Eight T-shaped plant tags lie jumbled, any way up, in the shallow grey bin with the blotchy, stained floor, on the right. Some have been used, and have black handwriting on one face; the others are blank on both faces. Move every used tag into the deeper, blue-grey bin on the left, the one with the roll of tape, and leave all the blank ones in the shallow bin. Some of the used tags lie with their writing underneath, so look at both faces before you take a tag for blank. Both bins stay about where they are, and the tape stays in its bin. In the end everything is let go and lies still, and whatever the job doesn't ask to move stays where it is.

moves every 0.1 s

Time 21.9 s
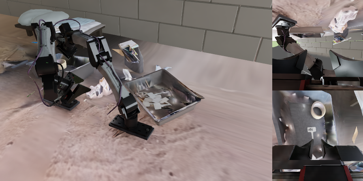C534 R394651575453566559555470578028 L436651484561568541450493586087

R530459464
R530476464498501498500
R529487466498501498500
R527496467
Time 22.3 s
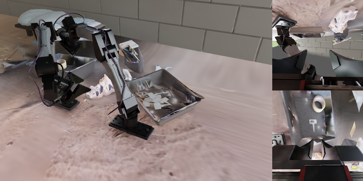C534 R405642562455569557554471579028 L436651484561568541450493586087

R524499470499500499500
R522497472
R520492473502500502500
R520491473503501502500
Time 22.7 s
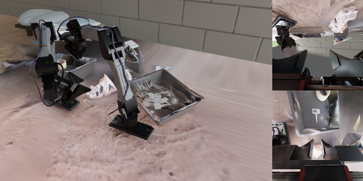C534 R415644550458573554553472580028 L436651484561568541450493586087

R519490473503501502500
R521494475502502502500
R522497475500504502500
R527502481498509502500
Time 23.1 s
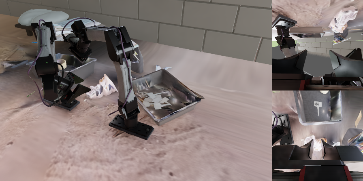C534 R423643540458574553554473580028 L436651484561568541450493586087

R531506488496515503500
R537511495493521503500
R543514499492526502500
R547516500491528502500
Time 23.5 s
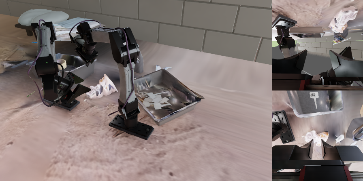C534 R433645537464576555567479572028 L436651484561568541450493586087

R549518498490529501500
R548518496489529502500
R548518496489530502500
R548518495490530502500
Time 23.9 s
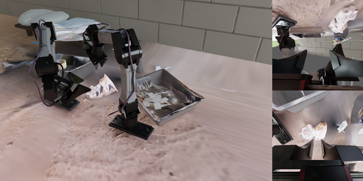C534 R447650536477580555584487553028 L436651484561568541450493586087

R549518494490530501500
R549518493490529502500
R548518493490529502500
R548519493490529502500
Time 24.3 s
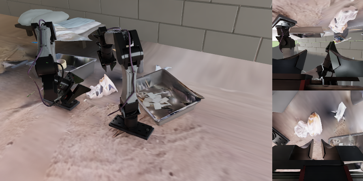C534 R462654535489585552595494530028 L436651484561568541450493586087

R547519492490529502500
R547519491491529502500
R547519491491529501500
R547518491491529501500
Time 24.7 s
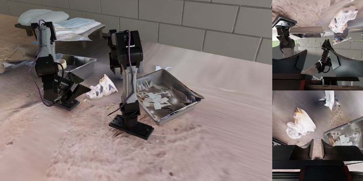C534 R476659533499588547600499503028 L436651484561568541450493586087

R547517491491529502500
R547520490490530502500
R546522488489529502500
R544524488489529502500
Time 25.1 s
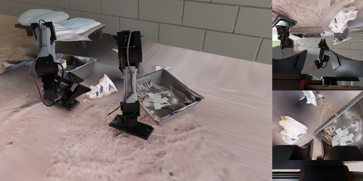C534 R490661532508590542597503475028 L436651484561568541450493586087

R544527487488528502500
R544529487487529502500
R544529486487529503500
R544528486487529503500
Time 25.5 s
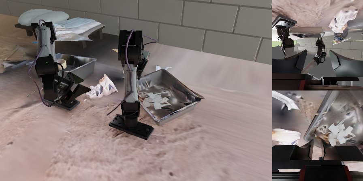C534 R504667530515593532586504449028 L436651484561568541450493586087

R544526487488528503500
R543525488488528503500
R542522491489528503500
R543519493490528502500
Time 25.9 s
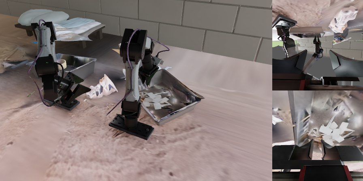C534 R517674527517596520569503428028 L436651484561568541450493586087

R544517495491528502500
R531512495493521501500
R526515494493518501500
R522518493493516501500
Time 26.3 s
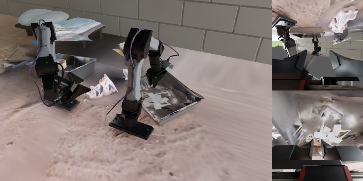C534 R526677526519597514553502415028 L436651484561568541450493586087

R523520494492516501500
R519517495493513500500
R514516498495509499500
R510515500496506499500
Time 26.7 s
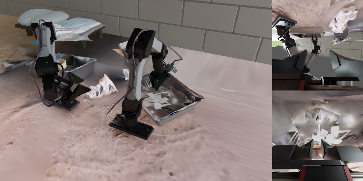C534 R530681524518598508545500411028 L436651484561568541450493586087

R510518500496505499500
R510519499495505499500
R509519498495505499500
R508519497495505499500
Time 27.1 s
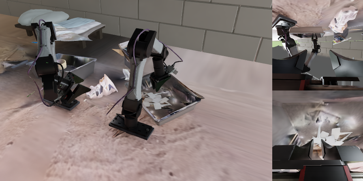C534 R531684525518598508543500410028 L436651484561568541450493586087

R508519496495505499500
R508520494495505499500
R507518493495505499500
R505517492494504499500
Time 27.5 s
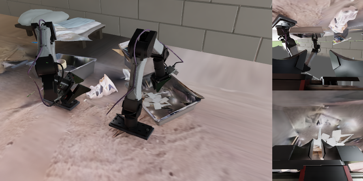C534 R532685526518598509542501409028 L436651484561568541450493586087

R503516491494504500500
R503516490493504500500
R503516489493504500500
R502515489493503500500
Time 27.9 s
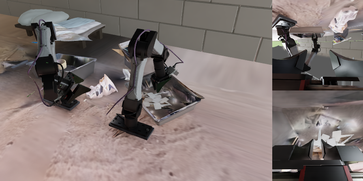C534 R532687526519598508541499409028 L436651484561568541450493586087

R502513491494503500500
R502507494496502500500
R502502497
hold
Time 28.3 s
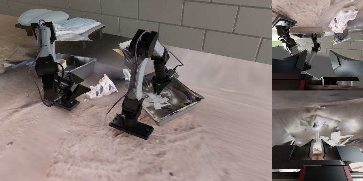C534 R533689525519598504539496408028 L436651484561568541450493586087

hold
hold
hold
hold
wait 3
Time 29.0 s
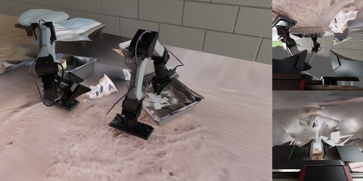C534 R533689524519598503539495408028 L436651484561568541450493586087

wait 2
R500499502
R500499502
R500499502
R500501502
R500504502
R500506502
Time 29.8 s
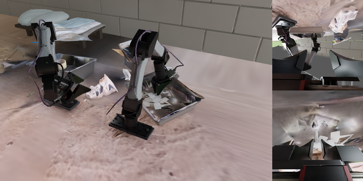C534 R533690524519598502539495408028 L436651484561568541450493586087

R500508502
R500509503
R501510503
R501510503502500499471
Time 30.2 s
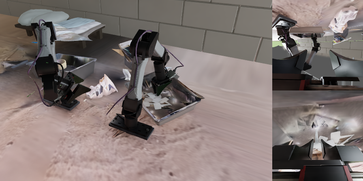C534 R533690523519598501539493408022 L436651484561568541450493586087

R500510502502500499471
R499510505503499500485
R498510507504499501490
R498510507504499501490
R497510507504499501490
R497487507504499501490
R497463506504499501490
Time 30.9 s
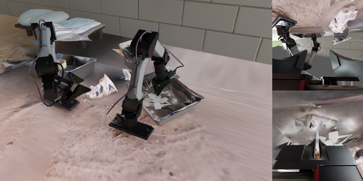C534 R533690522519598499538492408011 L436651484561568541450493586087

R491447504505498503490
R486433502506497505490
R476434494507496508490
R467443487506494511490
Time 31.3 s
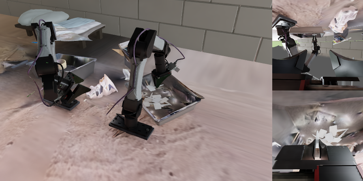C534 R531677525515599507539500408011 L436651484561568541450493586087

R459455482504492514490
R456461481504491516490
R453463481505490516490
R451463481506490517490
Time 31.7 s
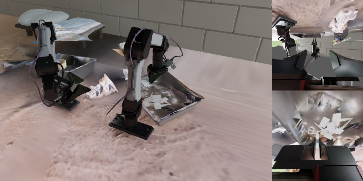C534 R522668522502599512543510410011 L436651484561568541450493586087

R450464479505490517490
R449467477504489518490
R448469476504489518490
R448469475504489519490
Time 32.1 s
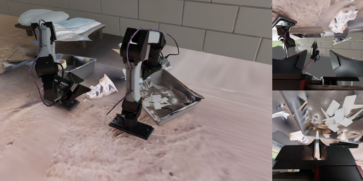C534 R510660519487598517547522415011 L436651484561568541450493586087

R448467475504490519490
R448466475504490519490
R448467475504490519490
R448467474504490519490
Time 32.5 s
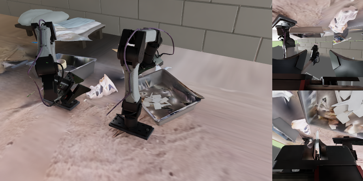C534 R499653515471593521549533419011 L436651484561568541450493586087

R449467474504491519490
R449467474504491520490
R449466474503491520490
R449466473503491520490
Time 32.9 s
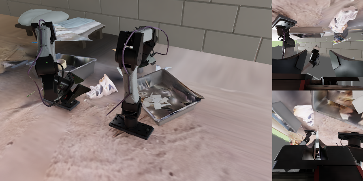C534 R487646512456587522549544425011 L436651484561568541450493586087

R450466473503492520490
R450465473503493520490
R463472477501495516490
R475479482500497512490
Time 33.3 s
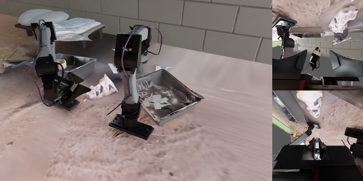C534 R476639508443579522548553431011 L436651484561568541450493586087

R485486486499499508490
R488489487499500506490
R489490487499500505490
R490490487499499505490
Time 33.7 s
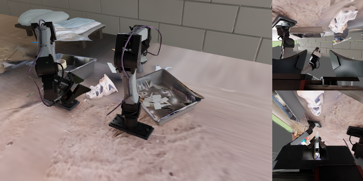C534 R474638507441578522546555430011 L436651484561568541450493586087

R491491489499499504490
R494494492499499503490
R497497496
R499499498
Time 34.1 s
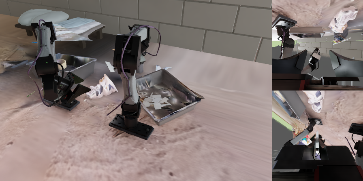C534 R472636505438576520545556430011 L436651484561568541450493586087

hold
hold
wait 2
R514507501505496495490
R527513501510492491490
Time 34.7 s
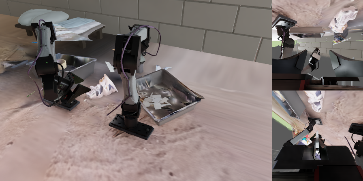C534 R473636505438576521546557432011 L436651484561568541450493586087

R539518501513489487490
R546523501514486484490
R548526500513484482490
R549528500512482481490
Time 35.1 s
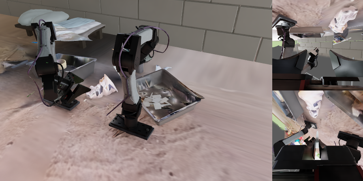C534 R484640505444579526559560445011 L436651484561568541450493586087

R550527500512481481490
R551527501512481480490
R552526502511480479490
R554526503511480479490
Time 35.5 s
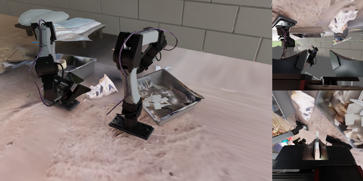C534 R496646504451583526574555461011 L436651484561568541450493586087

R556526505511479478490
R558525506511479478490
R558524506510479478490
R559523507510479478490
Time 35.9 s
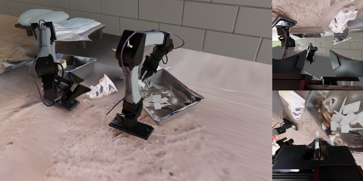C534 R508653503459587525586547479011 L436651484561568541450493586087

R560523507509479478490
R561522507508479477490
R562521508507478477490
R563521508506478477490
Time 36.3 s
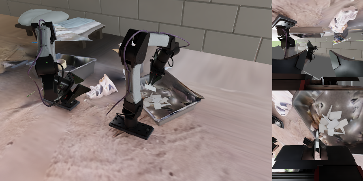C534 R520660503467591524594535499011 L436651484561568541450493586087

R565520508505478478490
R565520507504478478490
R566519507504478478490
R565519506503478479490
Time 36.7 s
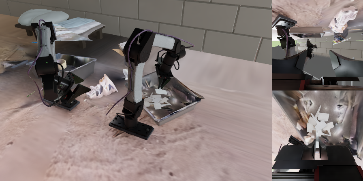C534 R533666504474594522596522518011 L436651484561568541450493586087

R564521506502479480490
R562524506501479480490
R549518506500485484490
R543520505500488486490
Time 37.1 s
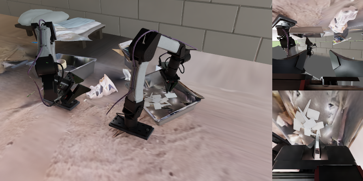C534 R543672504481596519593512535011 L436651484561568541450493586087

R538521504500490487490
R536524503499492488490
R529521500498494491490
R523522498498496493490
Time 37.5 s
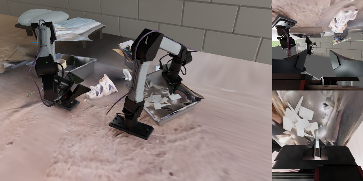C534 R549677506485597520591505542011 L436651484561568541450493586087

R520522497498498494490
R518522496497499495490
R517521496497499495490
R517520496497499495490
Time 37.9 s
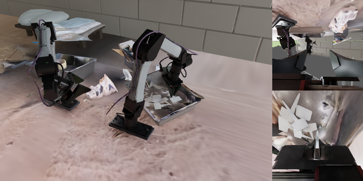C534 R550681506486597519590505543011 L436651484561568541450493586087

R516519496497499495490
R516519496497499495490
R516518495497499495490
R515515495497500496490
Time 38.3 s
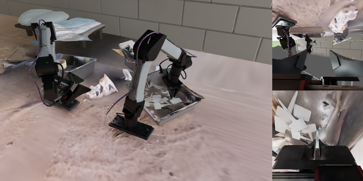C534 R550683506486597519590504544011 L436651484561568541450493586087

R515512495497500496490
R515511495497500496490
R514510495497500496490
R514510495497500496490
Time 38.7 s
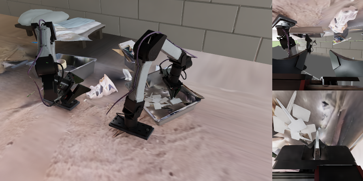C534 R551684506487597519590504544011 L436651484561568541450493586087

R513510495497500496490
R512508495498500496490
R508504497499500497490
R504502499
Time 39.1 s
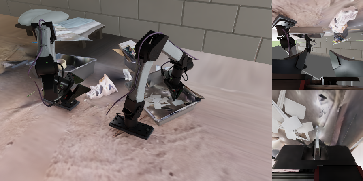C534 R554686505490598517590502543011 L436651484561568541450493586087

hold
hold
hold
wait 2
R498500500500500501519
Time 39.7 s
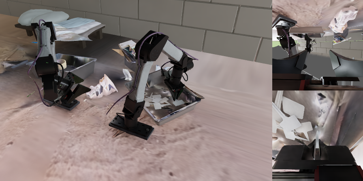C534 R554686505491598517590501544011 L436651484561568541450493586087

R499500500500500501519
R499500500500500501516
hold
hold
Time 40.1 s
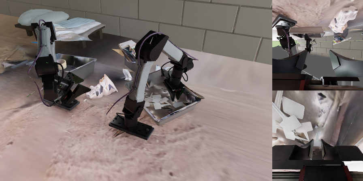C534 R554687505490598517590501544028 L436651484561568541450493586087

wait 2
R495482501500498500500
R491466502
R480464505499493499500
R473464511501489497500
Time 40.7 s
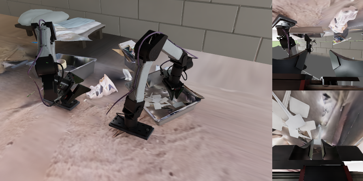C534 R551683504488598515589504546028 L436651484561568541450493586087

R464474514501486495500
R461485511500485495500
R459495505498486496500
R462498505498487496500
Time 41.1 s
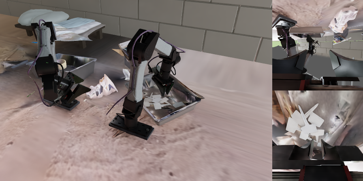C534 R537681509487598511580504560028 L436651484561568541450493586087

R464497508500487494500
R466496511502487493500
R479494510503492494500
R485498510504495494500
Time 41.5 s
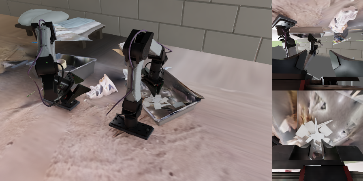C534 R526682510486599507569505572028 L436651484561568541450493586087

R488502509504496494500
R486505508504496494500
R490500509504497495500
R497500510505500495500
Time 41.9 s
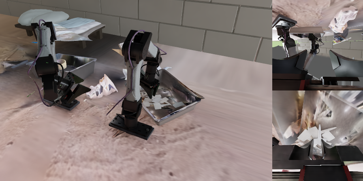C534 R521685511487599505565504576028 L436651484561568541450493586087

R501501509505501496500
R500504507505501496500
R499505506504501496500
R499505506503501497500
